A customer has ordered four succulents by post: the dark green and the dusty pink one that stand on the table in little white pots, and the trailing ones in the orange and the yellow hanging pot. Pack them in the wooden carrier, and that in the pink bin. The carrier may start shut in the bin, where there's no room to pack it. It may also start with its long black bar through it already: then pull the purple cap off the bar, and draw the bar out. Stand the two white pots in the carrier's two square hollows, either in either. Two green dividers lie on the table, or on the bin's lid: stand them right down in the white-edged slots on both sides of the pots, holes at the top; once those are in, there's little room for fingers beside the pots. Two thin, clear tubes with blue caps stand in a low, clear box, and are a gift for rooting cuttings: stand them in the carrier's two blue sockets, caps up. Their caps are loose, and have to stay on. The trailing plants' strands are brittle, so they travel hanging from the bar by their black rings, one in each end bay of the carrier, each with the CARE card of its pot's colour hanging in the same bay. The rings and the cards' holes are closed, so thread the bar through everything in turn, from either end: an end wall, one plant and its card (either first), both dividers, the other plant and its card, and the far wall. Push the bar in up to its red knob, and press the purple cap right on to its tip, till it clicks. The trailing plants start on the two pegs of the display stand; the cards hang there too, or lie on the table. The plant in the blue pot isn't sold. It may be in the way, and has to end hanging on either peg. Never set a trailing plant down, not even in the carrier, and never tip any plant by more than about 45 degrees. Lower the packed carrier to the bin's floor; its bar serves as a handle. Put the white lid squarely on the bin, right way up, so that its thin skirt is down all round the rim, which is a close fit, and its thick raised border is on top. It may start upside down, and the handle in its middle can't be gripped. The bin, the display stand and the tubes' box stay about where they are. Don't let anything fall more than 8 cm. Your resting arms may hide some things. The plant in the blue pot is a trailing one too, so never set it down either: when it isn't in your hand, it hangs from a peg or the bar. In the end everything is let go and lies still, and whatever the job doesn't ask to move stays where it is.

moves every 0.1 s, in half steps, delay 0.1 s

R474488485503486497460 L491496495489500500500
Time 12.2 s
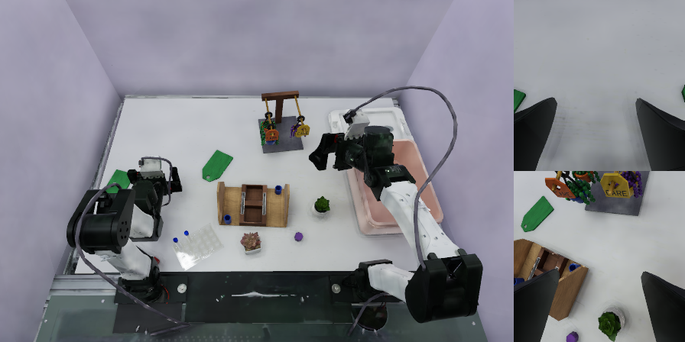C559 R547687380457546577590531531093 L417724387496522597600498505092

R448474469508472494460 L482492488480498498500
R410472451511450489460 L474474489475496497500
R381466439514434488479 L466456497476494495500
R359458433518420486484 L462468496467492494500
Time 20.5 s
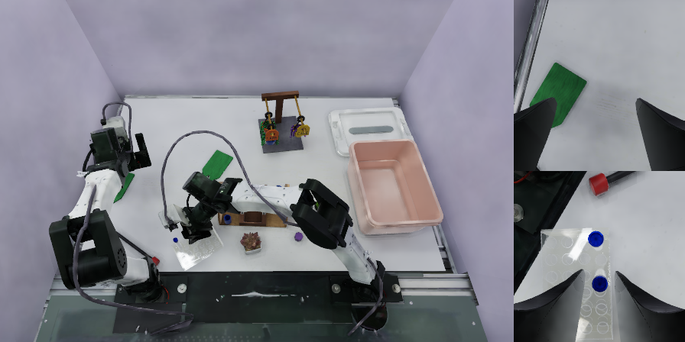C559 R444722329430561463453499588034 L396709387483565574596496526092

R500498500500500500466
R500498500500500500478
R500498500500500500490
R502500499500500500490
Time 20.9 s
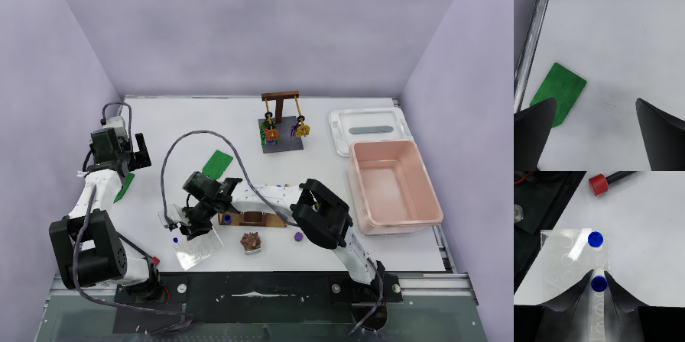C559 R444722329429561463453498588011 L396709387483565574596496526092

R500500500500500500490
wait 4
R506470498501500502490
R511438495504500505490
R513422495506500508490
R513406495506500510490
R511402495507500512490
R513414495505500511490
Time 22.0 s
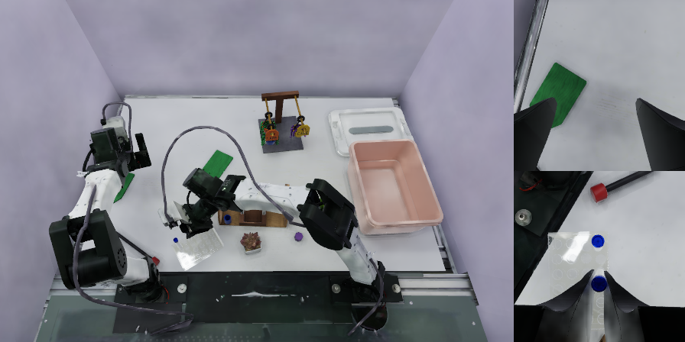C559 R445713329427558465453495588011 L396709387483565574596496526092

R520418500502502506490
R526414506501506502490
R547402524497522499490
R568392539497536497490
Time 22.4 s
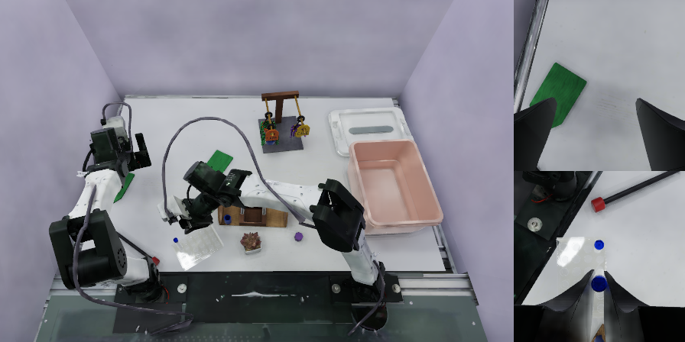C559 R446703328425557466454493588011 L395709387483565574596496526092

R598410570496558500490
R622438596495576504490
R625490593494574502490
R607516585496568502490
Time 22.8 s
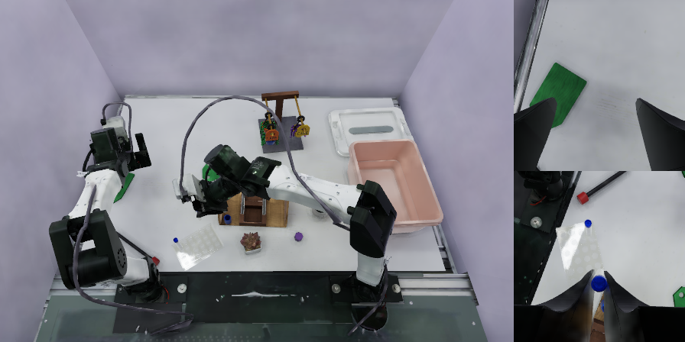C559 R462691338418556488481493598011 L395709387483565574596496526092

R567540561500548504490
R542560543502532504490
R522582528498520501490
R511594521497514499490
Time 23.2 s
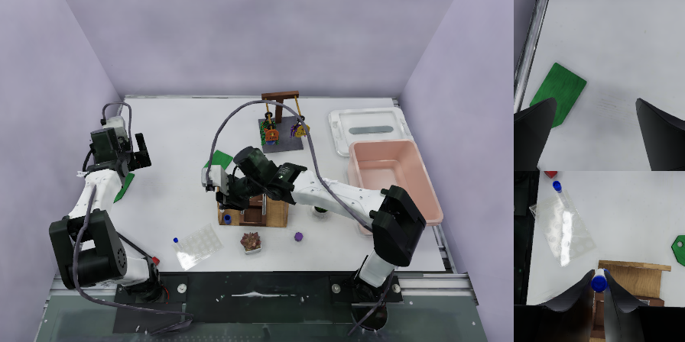C559 R472700344418557501499495600011 L395709387483565574596496526092

R504580520500510500490
R500576520499508498490
R501556517499508498490
R502534516500508500490
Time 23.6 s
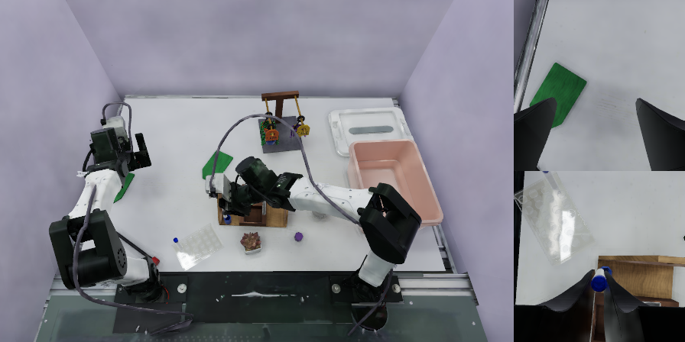C559 R472709345418557502500496600011 L395709387483565574596496526092

R505520513500506500490
R508518510
R510522509
R512522508499506498490
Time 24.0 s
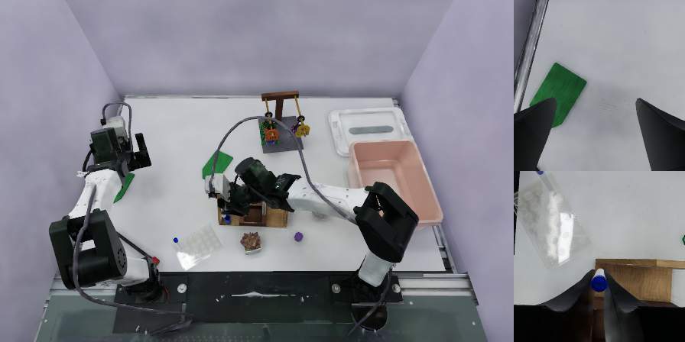C559 R471710345417556504501495600011 L395709387483565574596496526092

R511520506498506496490
R509516505
R502506504
hold
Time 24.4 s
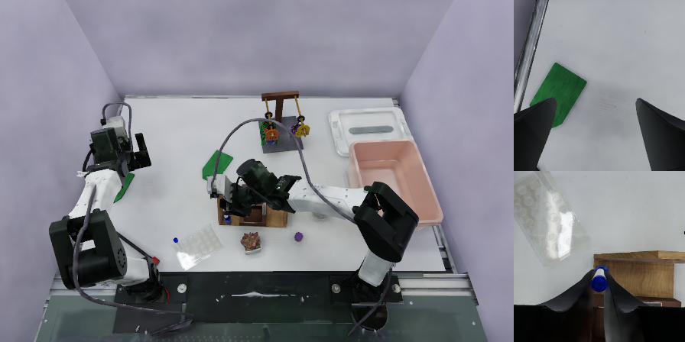C559 R472712346418557505503496600011 L395709387483565574596496526092

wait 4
R501502502
R500506504
R502506504
R501506502
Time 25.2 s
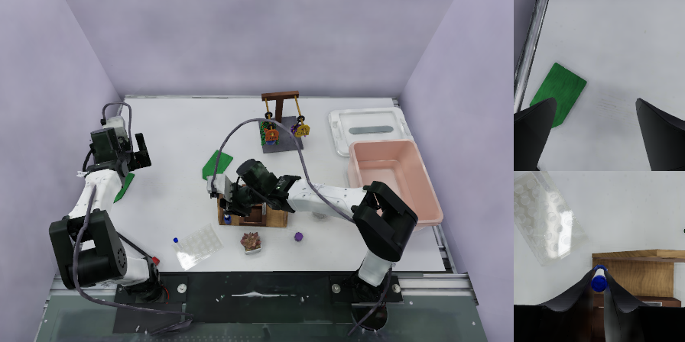C559 R472713347419558506504496600011 L395709387483565574596496526092

hold
hold
hold
hold
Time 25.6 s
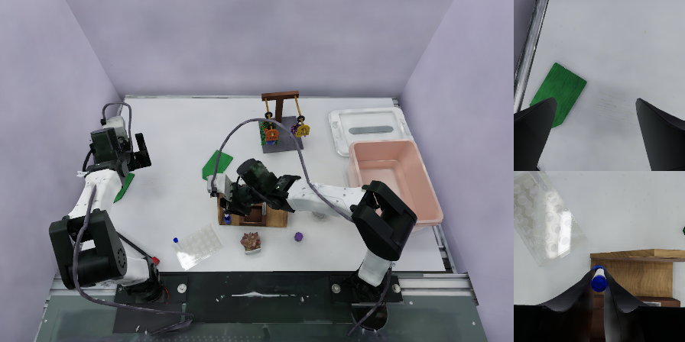C559 R472713347419558506504496600011 L395709387483565574596496526092

R501502497
R500502496
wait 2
R498506496497498499490
R498510494
R498510494
R497512493497498497490
R497514493
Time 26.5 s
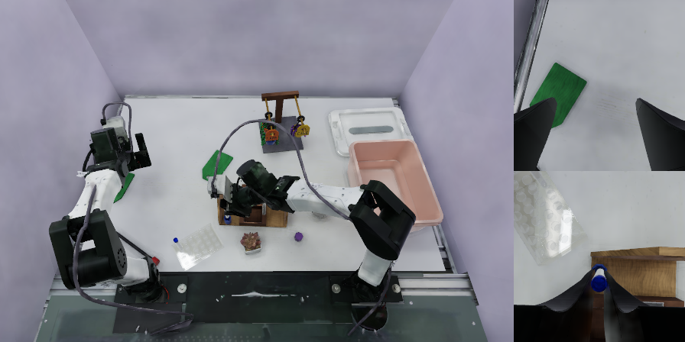C559 R473715347419559506504497600011 L395709387483565574596496526092

R497510493497498497490
R497514493
R496514491496498495490
R496512491
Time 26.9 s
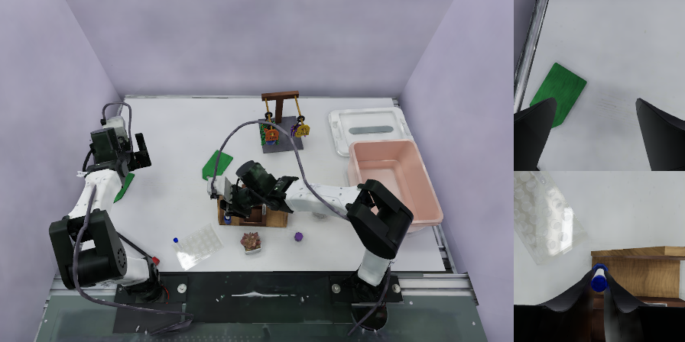C559 R473716347420559505504497600011 L395709387483565574596496526092

R498514494
R498512501
R498512501
R496514500
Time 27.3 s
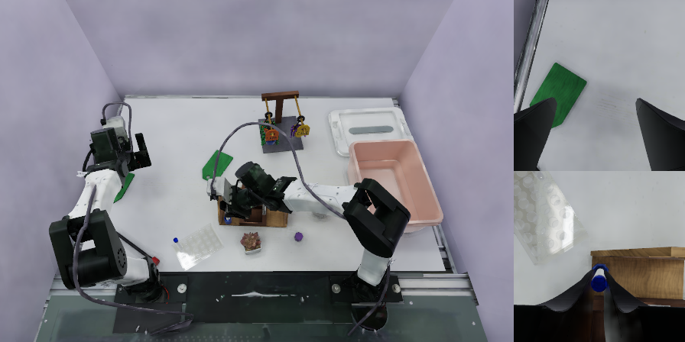C559 R473719347421561504504499600011 L395709387483565574596496526092

R496514502
R496512502
R496506502
hold
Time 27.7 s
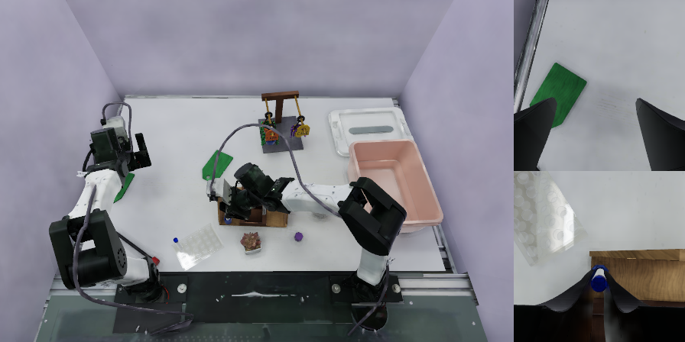C559 R472721347421561504504499600011 L395709387483565574596496526092

hold
hold
R499500498499500503518
R499500498499500503518
R499500498498500501517
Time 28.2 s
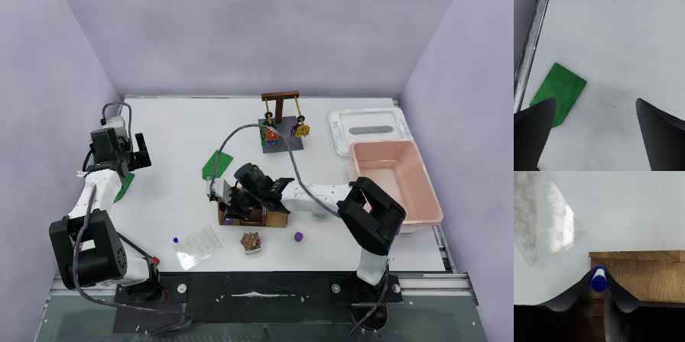C559 R472721347421561504504499600018 L395709387483565574596496526092

hold
hold
hold
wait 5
R508464499501498502500 L520486474496510500460
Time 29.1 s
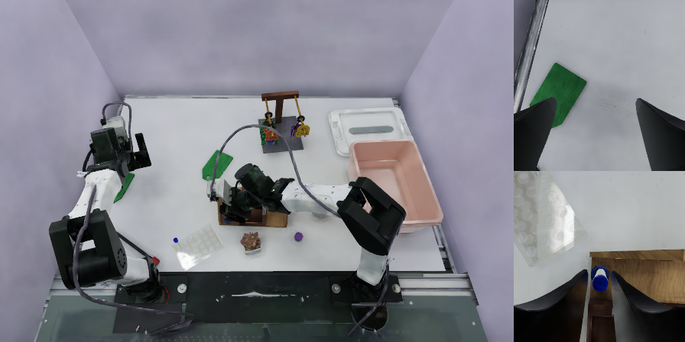C559 R472721347421561503504499600027 L395709387483565574596496526092

R516430498503498503500 L540470451491520499460
R523414497 L567474407482534499460
R525398498507498506500 L590482372478546498479
R529398497507496506500 L602502345471554499484
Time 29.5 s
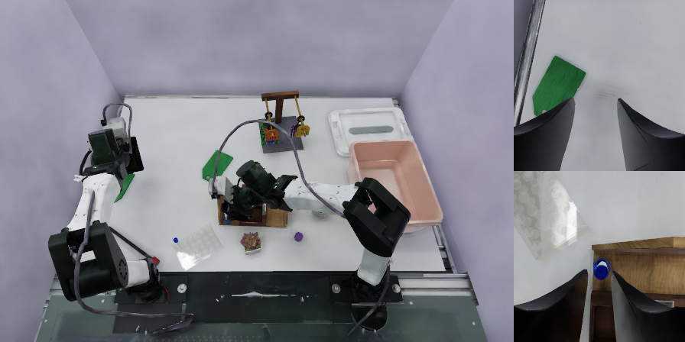C559 R475715347421561503505501600027 L399703380488565575598498518041

R534414494505496502500 L614532325464560498494
R570434480501502497500 L614550316457560496500
R599444467500508496500 L613552312457558496500
R639452453500512496500 L609548318459558495500
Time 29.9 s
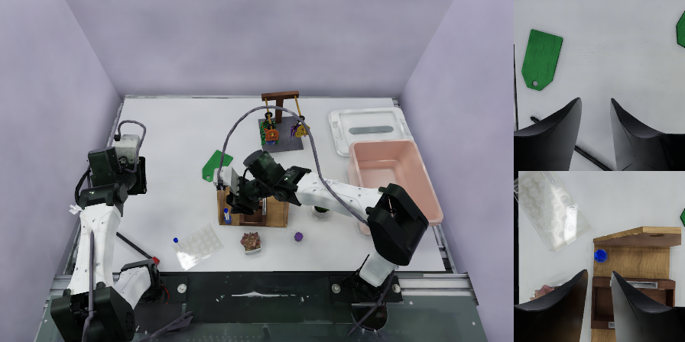C559 R480706347421561505506500600027 L412701361502570572600501496035

R667466444498516496500 L604544323462556496500
R679490441498518494500 L587546345464548498500
R679508441498518494500 L574548365467538499500
R657526446500514494500 L556556390471528499500
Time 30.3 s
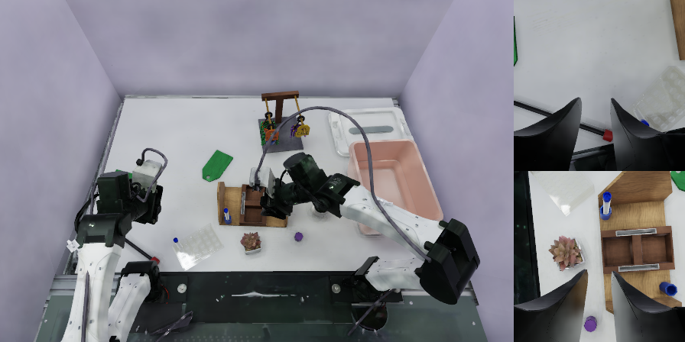C559 R507697340421559516519499598027 L428700339522574564594501466035

R639538449500510494500 L540560410474518500500
R607544455500506494500 L525560425477510501500
R586546462498502494500 L517558437479506502500
R561544470496500495500 L511558448479502502500
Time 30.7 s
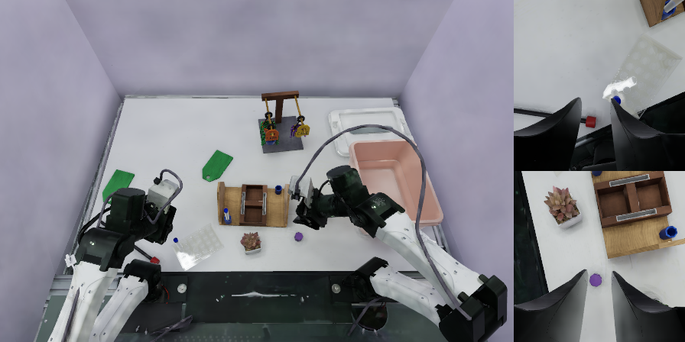C559 R525700336423559524528498596027 L435705330530577557589499455035

R548542476496498495500 L507556454482502503500
R534536482497498497500 L501554461484500502500
R524532486497498497500 L501550465484500504500
R514524488 L498542470487498505500
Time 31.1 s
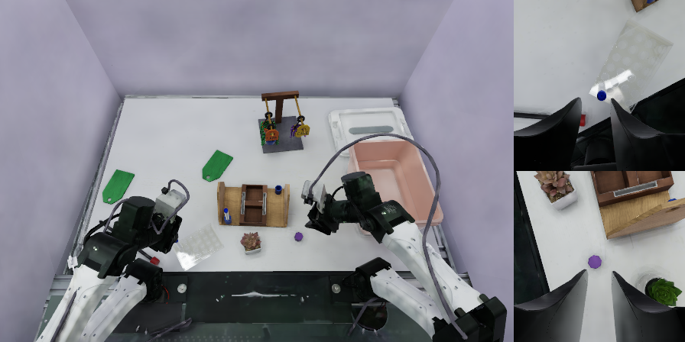C559 R532704335425560526532499595027 L438710325533579552587496450035

R505518487 L496532476487498505500
R503516486497494499500 L494526481489498505500
R503516486497494499500 L489524485489494505500
R503516486497494499500 L489524485489494505500
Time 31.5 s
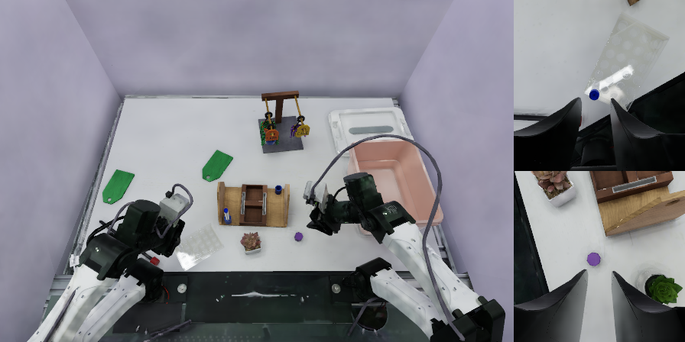C559 R533704335425560526533499595027 L439712324534579550585496448035

R503516486 L489524485489494505500
R502514488 L489524485489496505500
R501508493 L489520485491496504500
L493514488493498503500
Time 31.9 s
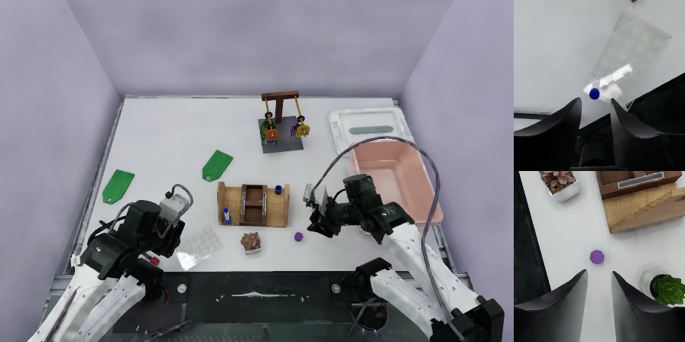C559 R534706334425561524531500595027 L439713323533581549586496450035

L495508493
L498502496
hold
hold
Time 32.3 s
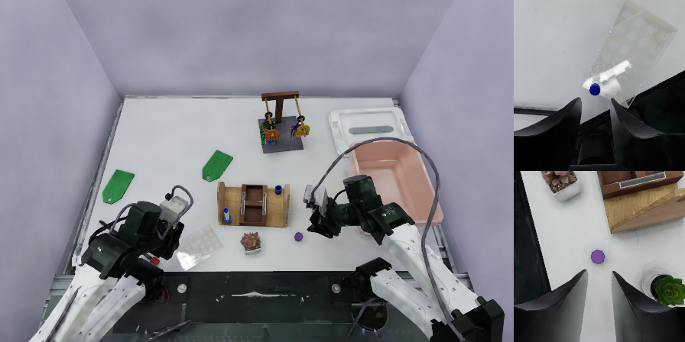C559 R534707334424561524530500595027 L438715322531582547587495451035

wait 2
L502514506
L504528509504500498500
L505538513
L508530520507500497500
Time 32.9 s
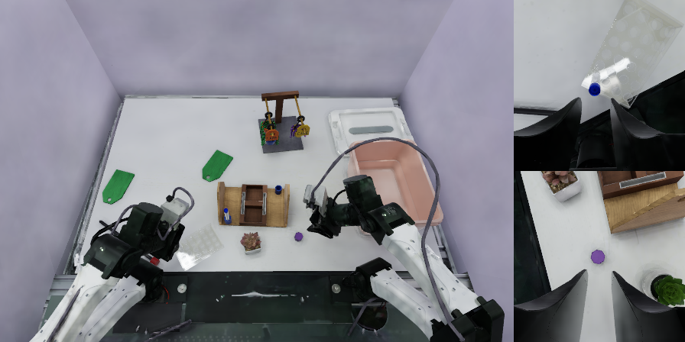C559 R534707334424561524530500595027 L437718321530584545587495451035

L513518525511500495500
L513512525511500495500
L511510521509500496500
L510508520507500497500
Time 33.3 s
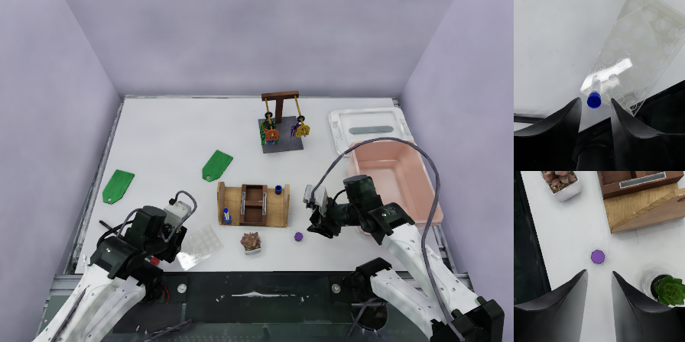C559 R534707334424561524530500595027 L437723322530584546587495451035

L510508518506500498500
L509510516506500498500
L508508514
L507504512
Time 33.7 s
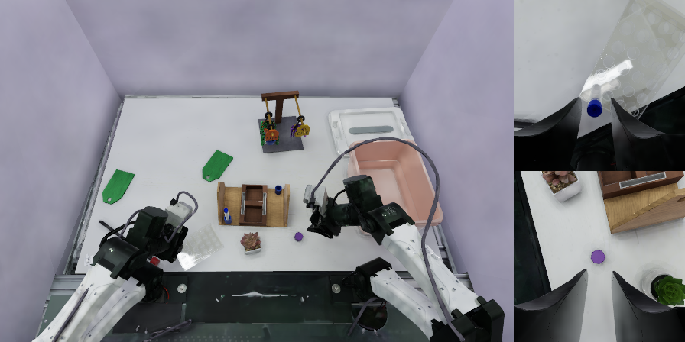C559 R534707334424561524530500595027 L438726322530584546587495452035

L507498512506500498500
L507496512506502498500
L507496512
L507496512
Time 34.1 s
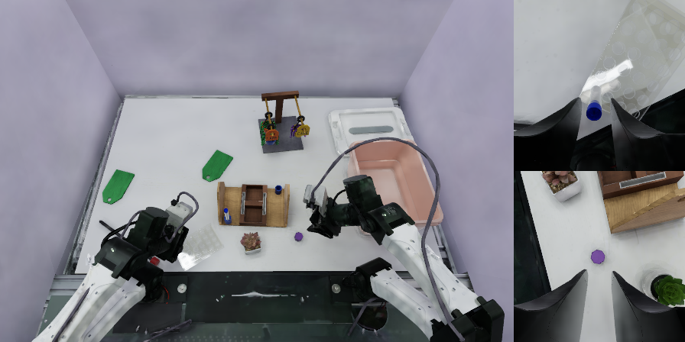C559 R534707334424561524530500595027 L438726323530583546587495452035

L506496510
L503498507
hold
hold
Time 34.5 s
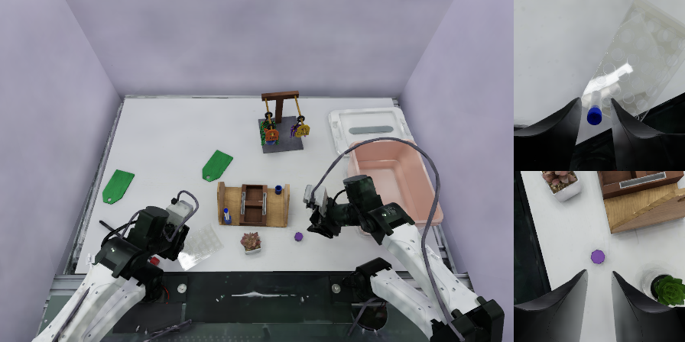C559 R534707334424561524530500595027 L439726324531582548587495452035

hold
hold
hold
L499500498500500500465
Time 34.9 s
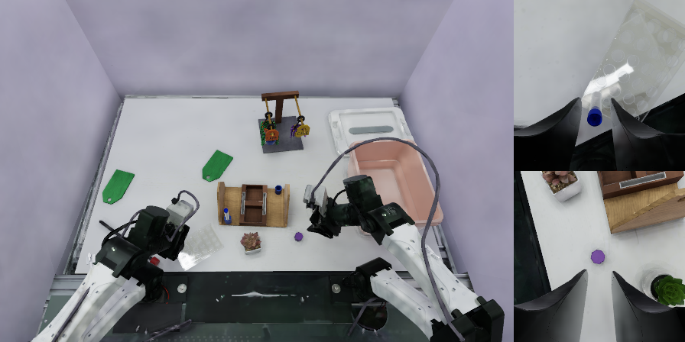C559 R534707334424561524530500595027 L439726324531582548587496451035

L499500498500500500465
L499500498500500500478
L499500498500500500490
L499500498500500500490
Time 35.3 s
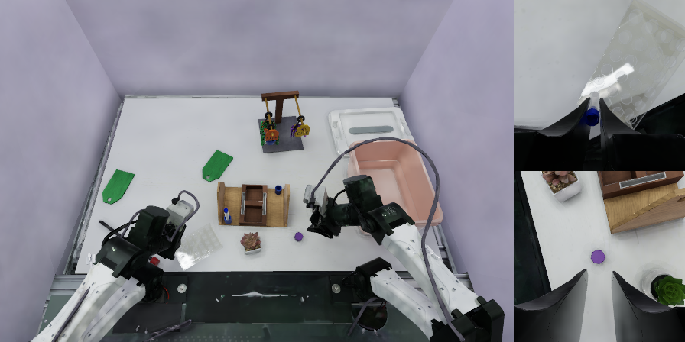C559 R534707334424561524530500595027 L439726324531582548587496451011

L499500498500500500490
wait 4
L498484494496500502490
L495470489494500502490
L496456491494500502490
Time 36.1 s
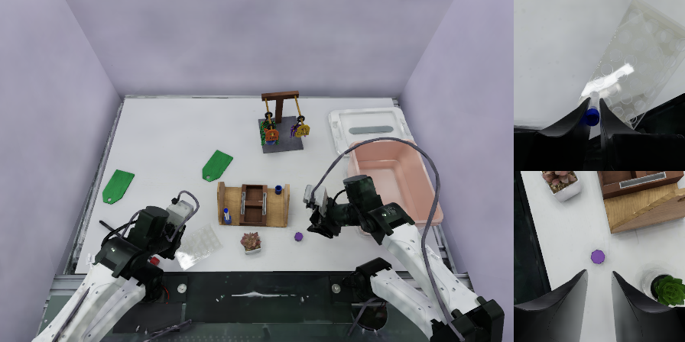C559 R534707334424561524530500595027 L438725324531583547587496451011

L498444494
L499442498
L499446498
L502446499
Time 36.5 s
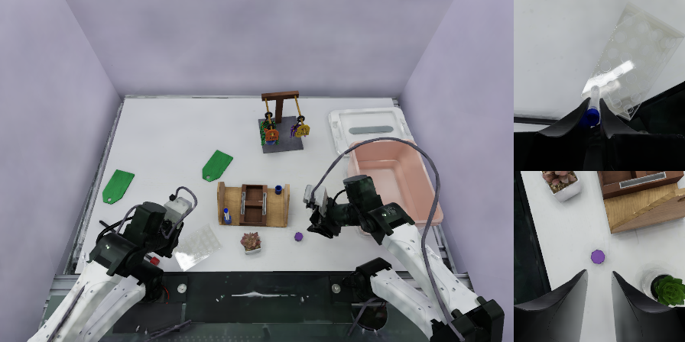C559 R534707334424561524530500595027 L438719324530583547587496451011

L504446500
L522438512502510499490
L539430525506518498490
L567412541505532496490
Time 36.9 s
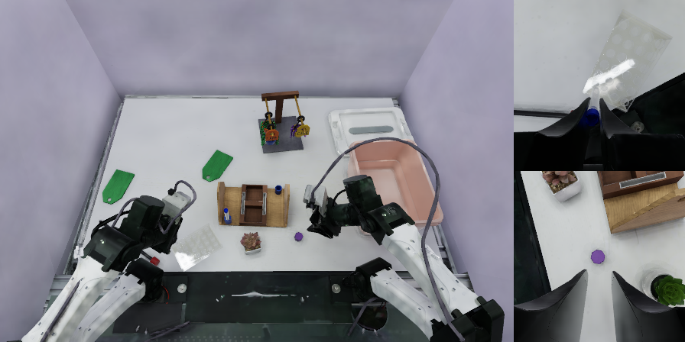C559 R534707334424561524530500595027 L439712324531583546586496449011

L585398553507542495490
L616388571508556494490
L637388580511568491490
L655408587512578488490
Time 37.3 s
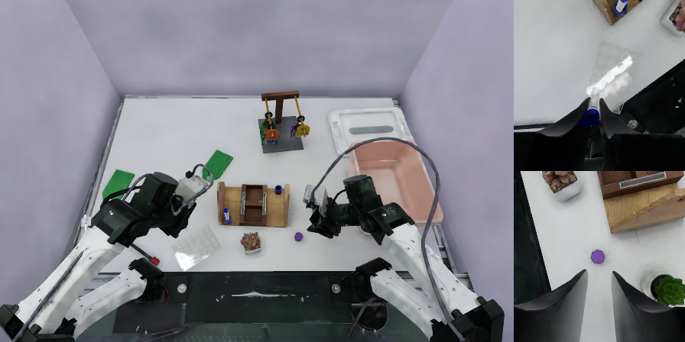C559 R534707334424561524530500595027 L453697333539584537571497430011

L661426591512582488490
L666450591512586488490
L669462590514588486490
L668480586512588486490
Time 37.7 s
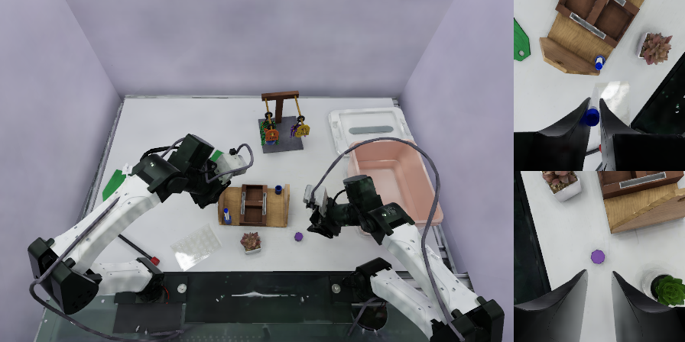C559 R534707334424561524530500595027 L475692348549585520541497409011

L664496581510586487490
L658522577508582488490
L651540572507580486490
L632558562504570488490
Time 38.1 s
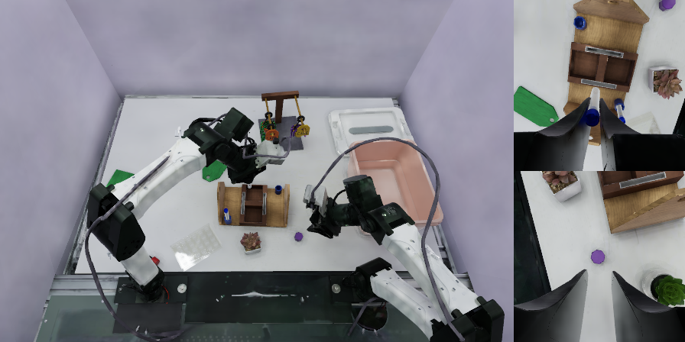C559 R534707334424561524530500595027 L498697363554584502505499400011

L617568553502562488490
L592556540504546488490
L575542534505534487490
L546534511502522488490
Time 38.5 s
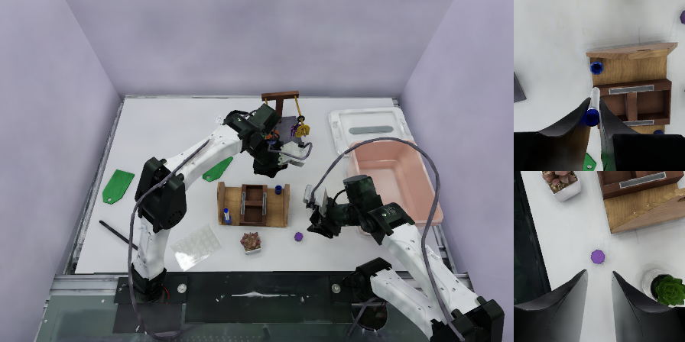C559 R534707334424561524530500595027 L512711372553584490482499402011

L531534502500514489490
L522522495498510490490
L518516490496508491490
L518504490496506491490
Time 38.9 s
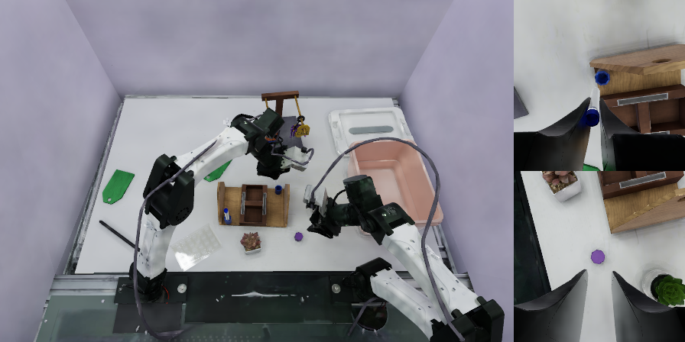C559 R534707334424561524530500595027 L514715374554583489478501402011

L518502490496506491490
L515500489495504493490
L515498489495504493490
L513498490495504493490
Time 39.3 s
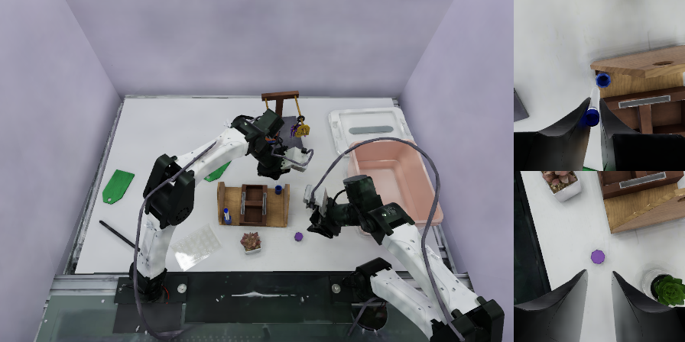C559 R534707334424561524530500595027 L515715374555583489478502403011

L510498492496504495490
L507500495
hold
hold
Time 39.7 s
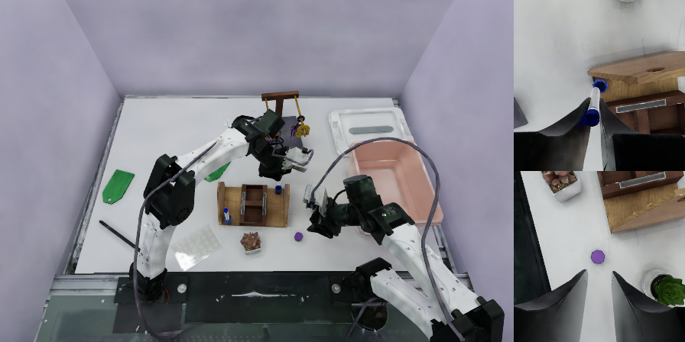C559 R534707334424561524530500595027 L516715373557581486476500403011

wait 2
L499496503
L499496503
L499496503
L499496503
L499496503
hold
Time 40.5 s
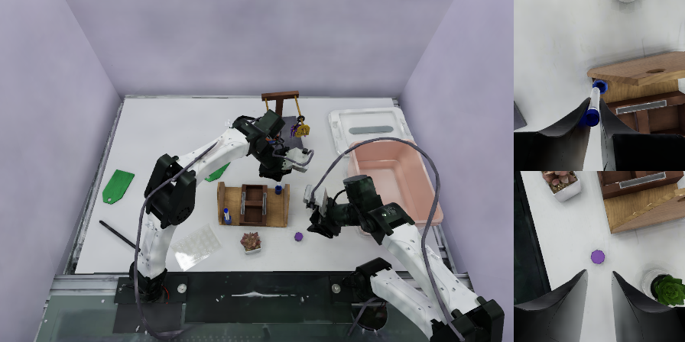C559 R534707334424561524530500595027 L516715373557581486476500403011

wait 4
L498506496499498503490
L500508494497500503490
L500508494
L500508494
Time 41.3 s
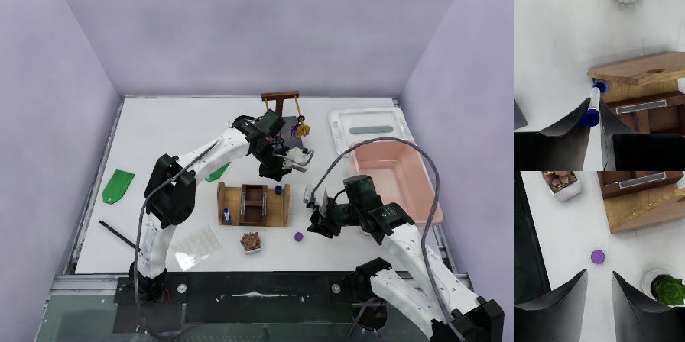C559 R534707334424561524530500595027 L516715372557581486476500403011

L500506496
L500504496
L501504497
hold
hold
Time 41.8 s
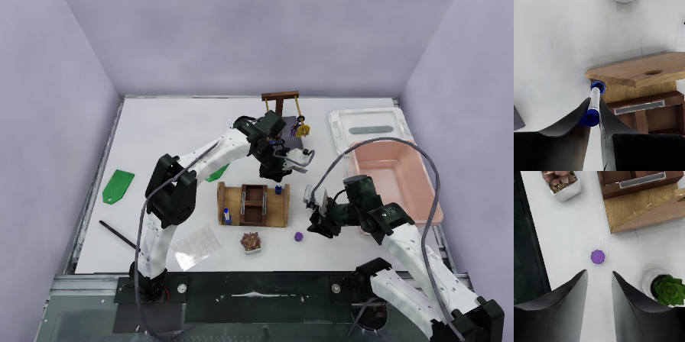C559 R534707334424561524530500595027 L516716372556581485475499403011

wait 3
L496508502499498503490
L494512502
L494512502
L494516502497496503490
L493520505497496503490
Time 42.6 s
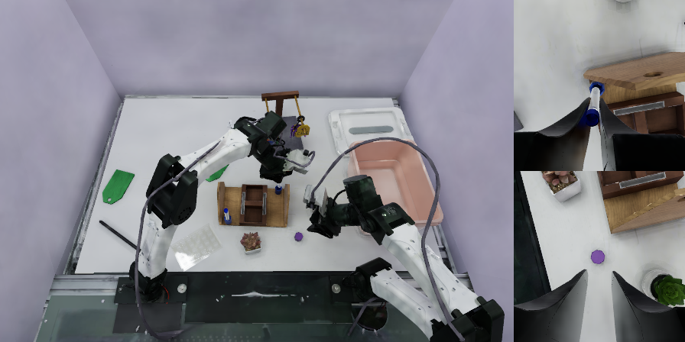C559 R534707334424561524530500595027 L517717372556581484475498403011

L493520505497496503490
L491522504495496504490
L493522503495498504490
L494518502
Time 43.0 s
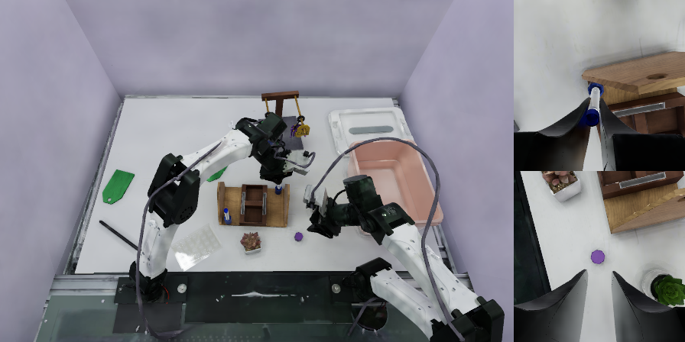C559 R534707334424561524530500595027 L516719372555582483475497403011

L496518502
L500516500
L501512502
L503516501
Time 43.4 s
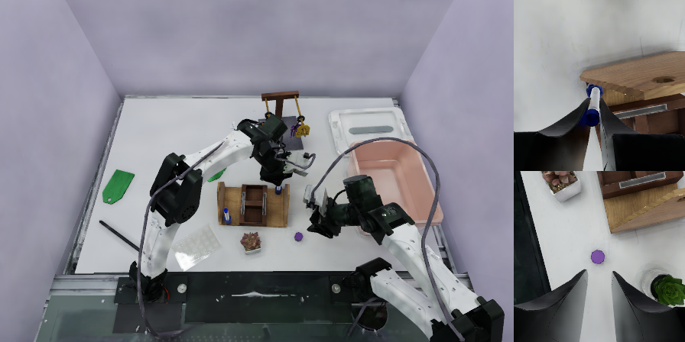C559 R534707334424561524530500595027 L516721371554582482475495403011

L501522502
L503520503
L501518502
L499514503
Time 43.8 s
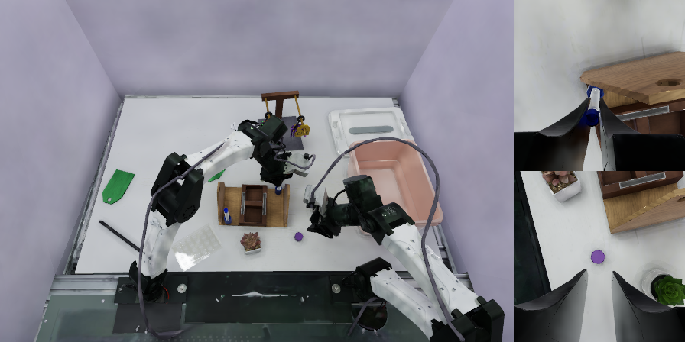C559 R534707334424561524530500595027 L516722372554582482475495403011

L498512501
L498510501
L498510501
L498508501
